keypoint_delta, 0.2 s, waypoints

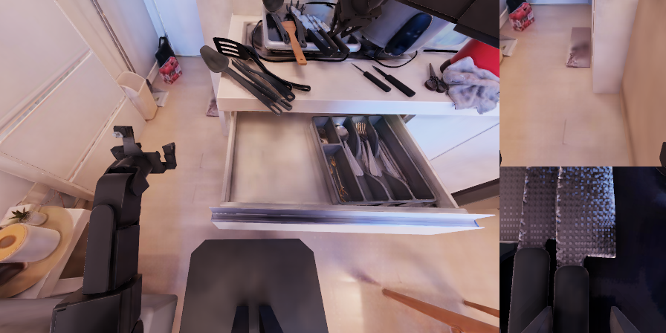R 268 209 587, -9 86 50, 98 0 18, 36. L -279 386 293, -3 37 93, 100 1 2, 99. Base. Camera 282, 1 86 50, 100 -1 0

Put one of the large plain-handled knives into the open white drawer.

R501508500504499499496500498 L500500500 B500500500
